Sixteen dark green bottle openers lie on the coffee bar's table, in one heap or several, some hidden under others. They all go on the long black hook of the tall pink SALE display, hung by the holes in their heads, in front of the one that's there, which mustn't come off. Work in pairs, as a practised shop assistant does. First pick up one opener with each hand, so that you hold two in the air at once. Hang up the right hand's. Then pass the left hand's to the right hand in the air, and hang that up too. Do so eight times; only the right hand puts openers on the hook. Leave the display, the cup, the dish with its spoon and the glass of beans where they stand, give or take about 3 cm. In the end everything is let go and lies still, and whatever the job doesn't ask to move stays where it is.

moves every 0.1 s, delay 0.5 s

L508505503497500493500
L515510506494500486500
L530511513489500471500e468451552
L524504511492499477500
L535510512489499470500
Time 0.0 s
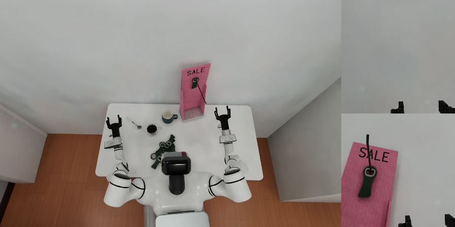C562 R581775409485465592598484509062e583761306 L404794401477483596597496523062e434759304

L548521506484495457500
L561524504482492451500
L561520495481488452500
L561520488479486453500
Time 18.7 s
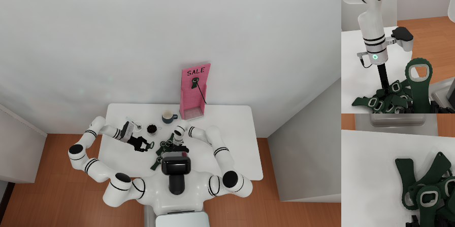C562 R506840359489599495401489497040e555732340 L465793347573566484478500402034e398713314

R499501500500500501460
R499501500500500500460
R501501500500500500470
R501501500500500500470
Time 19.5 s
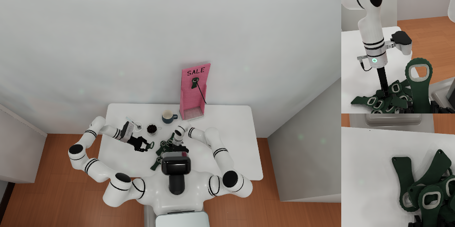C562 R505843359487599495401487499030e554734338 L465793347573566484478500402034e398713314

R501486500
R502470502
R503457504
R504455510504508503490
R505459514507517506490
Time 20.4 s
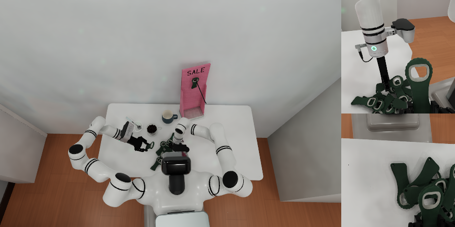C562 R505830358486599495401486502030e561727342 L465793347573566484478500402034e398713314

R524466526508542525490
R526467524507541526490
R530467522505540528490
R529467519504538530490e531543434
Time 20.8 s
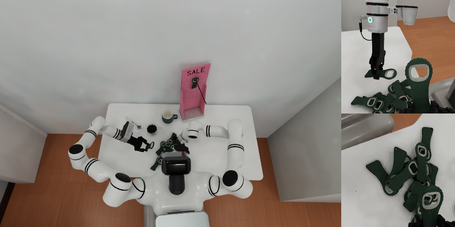C562 R509817365471594518417466545030e582721342 L465793347573566484478500402034e398713314

R531465518504536532490e521541425
R531463517505534533490
R533463515505532536490
R534462513506530538490
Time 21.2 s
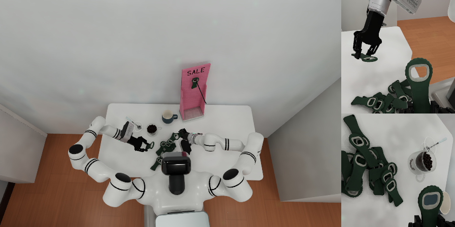C562 R519800376459574554483436575030e604734322 L465793347573566484478500402034e398713314

R536461512507527538490
R537460511508525539490
R538462510509521537490
R536463508511519535490
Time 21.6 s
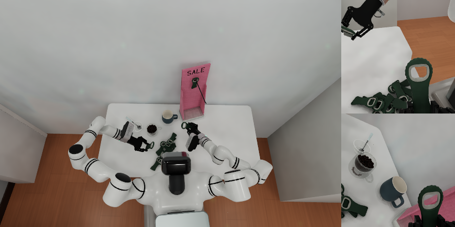C562 R529787383462552576542436565030e608748296 L465793347573566484478500402034e398713314

R527473505509513525490
R519482503507508515490
R510491501503503506490
R504497500
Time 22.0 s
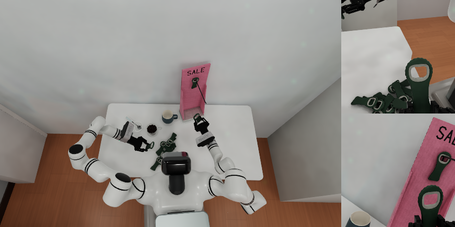C562 R545768388474519595591473530030e592758264 L465793347573566484478500402034e398713314

R502499500
R502499500
R502499500
hold
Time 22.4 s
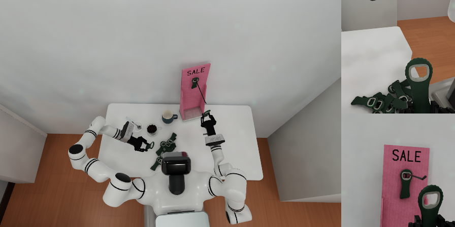C562 R552760389483503598598493517030e578760255 L465793347573566484478500402034e398713314

hold
hold
R498492505 L508495499500501497490
R496484510 L516491499499501495490
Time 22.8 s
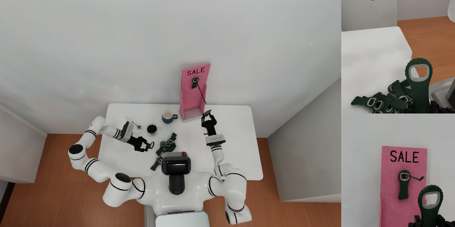C562 R553760389484503599598494517030e577760255 L465793347573566484478500402034e398714314

R494478516501500500490 L535481499498503490490
R493478519501500499490 L550473498497504487490
R492487519 L561468498497505484490
R491496518 L563467496497505483490
R491507524 L564466496496505482490
R488508530 L564466496496505483490
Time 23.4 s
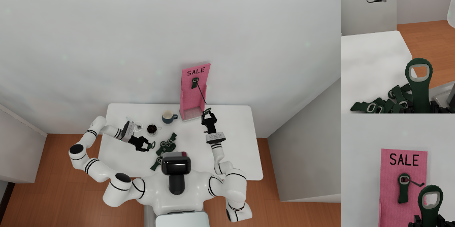C562 R553756392484503599598494516030e579761258 L469790346576563482477500403034e399715315

R483505541 L564466496497505483490
R480501549e492505554 L564466496497504482490
R477499552e491500557 L560468496497504483490
R477497552 L557470496497504485490
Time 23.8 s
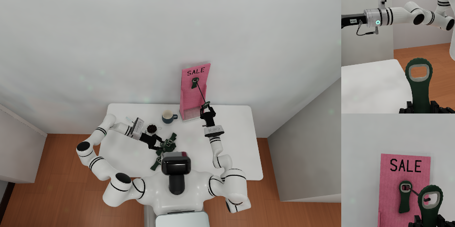C562 R551752400484503599598493516030e580764269 L492777345586544475472500404034e405720320

R481498539 L540479497498503489490
R483498525 L525487498499502493490
R491499512501499500515 L511495499
R495500504500499500515 L505497499
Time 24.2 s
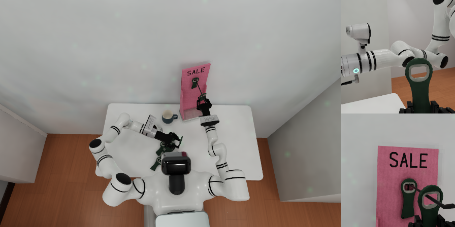C562 R546755417485503599599494515030e576766285 L516764343592521468466503406034e415729326

R498500500500500500513e506498504
Re506498503
hold
hold
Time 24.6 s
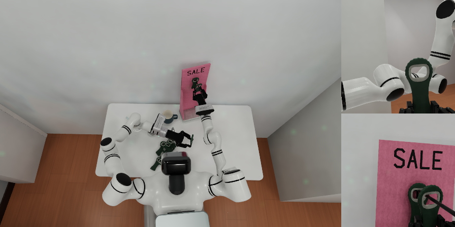C562 R541755431484502599598493516030e573765300 L530756342593508464464504407034e425734329

hold
hold
hold
hold
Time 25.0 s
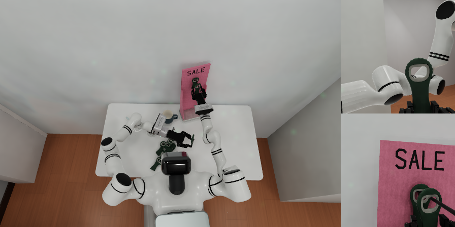C562 R541754432484502599598493516043e574765301 L531756341593508464464504407034e426734329

R503501491
R507501481
R517503460
R524505443
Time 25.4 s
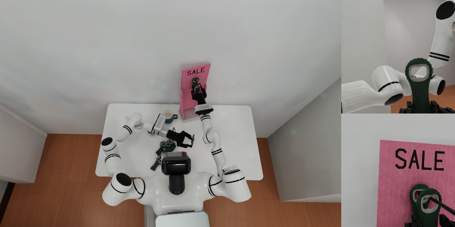C562 R541754432484502599598493516043e574765301 L531756341593508464464505407034e426734329

R528506434499500500508e529496433
R528507432498499500508e530486428
R518503432498488498505
R507501432497478499500
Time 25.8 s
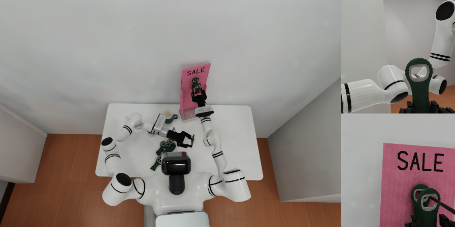C562 R541754426483501598598493517043e576765295 L531756341593508464464505407034e426734329

R497500430497470498500
R492497430497465498500
R489497430496463498500
R489497430496463498500
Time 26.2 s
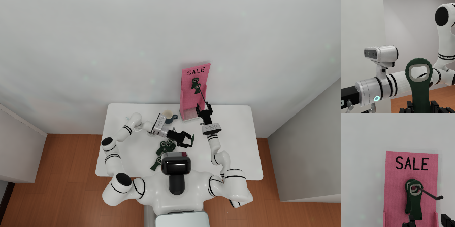C562 R547754399478502598597494522050e587761271 L531756341593508464464505407034e426734329

R489495431497464499500
R490494434497465499500e524461532
R493495452498474499500e516474528
R496496470499483499500
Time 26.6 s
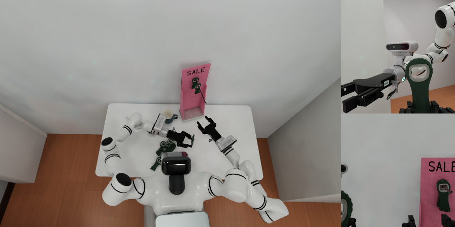C562 R543751368434505575575496567050e614736259 L531756341593508464464505407034e426734329

R498499486499492500500
R499500495
hold
hold
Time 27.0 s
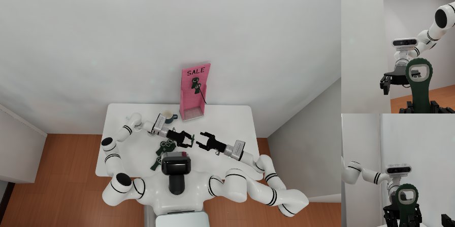C562 R538749345409507541541499591050e624721265 L531756341593508464464505407034e426734329

hold
R496501501500500500492
R491502502500500501492
R484501504500500502495
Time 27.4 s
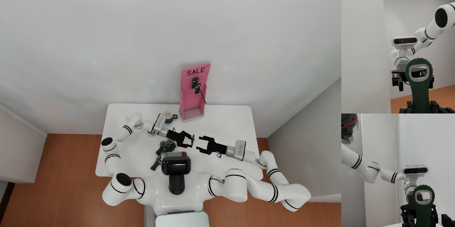C562 R537749340405507531531500595050e626719269 L531756341593508464464505407034e426734329

R479501505
R484500504500500501500
R491500502
R496500501
R498499500
R499499500499500501460
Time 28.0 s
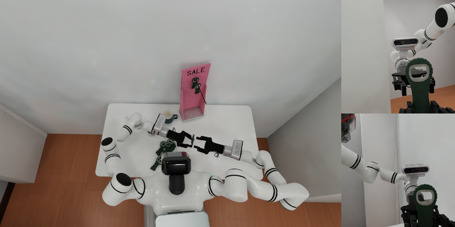C562 R532750341405507531531500595043e626721270 L531756341593508464464505407034e426734329

R499499500499500501460
R499499500500500501469
R499499500500500501471
R500499500500500500471 L499500500500499500517
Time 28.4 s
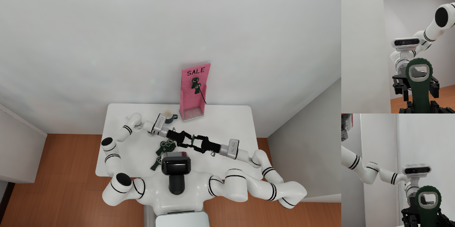C562 R529750342405506531531501595043e626723272 L531756341593508464464505407034e426734329

R500499500500500500471 L499500500500500500517
R500499499 L495500502499500500515
L492500502
R507500498 L483502504503500501500
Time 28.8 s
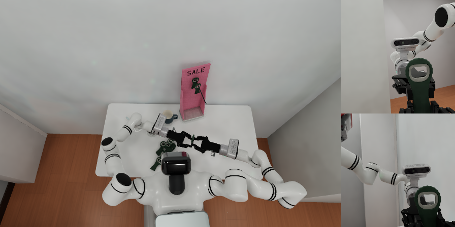C562 R529750342405506531531501595029e626723272 L531756341593508464463505407034e426734329

R514499497 L474504508506500502500
R519501508500506500490 L470522510519501506490
R521501518501511500490 L471538509531503510490
R521502538501522500490 L471552509541508514493
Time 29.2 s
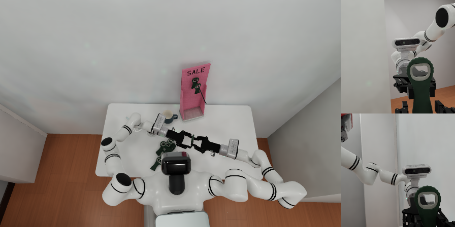C562 R529750342405506531531501595029e626723272 L530756342593507464464504407049e425734329

R520503555501530501490 L470559510547511516500
R520502562501534502490 L469561510548516518500
R521501564502535502490 L467562509546520519500
R521500564502535503490 L468561510543525521500
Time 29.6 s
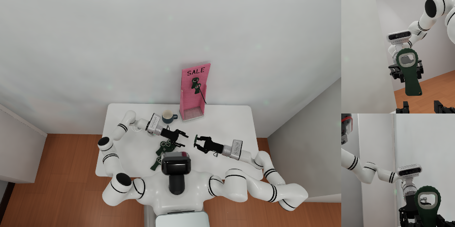C562 R534749343406505535535501594029e625723268 L521761345592518465462522410044e422731329

R520501563502535503490 L469560510540528522500
R516499552502529503490 L471559511537533522500
R511497541502523503490 L471559510534536524500
R506498523501513502490 L478554508525532521500
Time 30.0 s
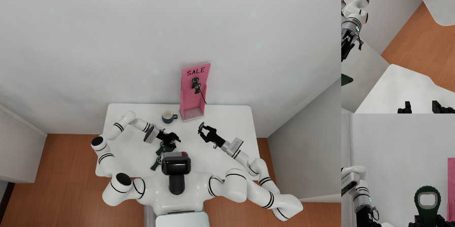C562 R543750365428504569569499572029e618731260 L510785349578557474439562450040e417726328

R501498509500505502490 L485547506519528517500
R501499502 L492531503510516511500
L500516500504508504500
L501506501501503501500
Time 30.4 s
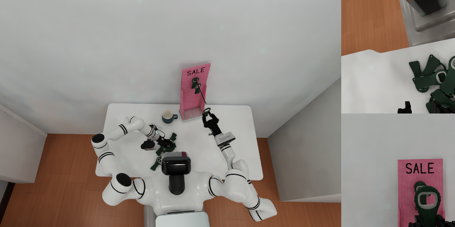C562 R551751387465500594594499535029e601751259 L496811354548587489415549518040e418723331

L499503498
L499501498
L499500498
hold
